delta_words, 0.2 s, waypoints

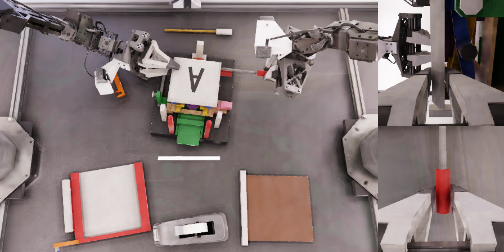R 202 720 353, -36 93 6, 13 -1 99, 13. L -25 709 359, 93 0 -37, -1 100 -2, 12. Camera 798, 1 96 30, 100 -1 0

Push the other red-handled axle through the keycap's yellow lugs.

R left 7 up 2 tipaway 0 close 13 L close 12
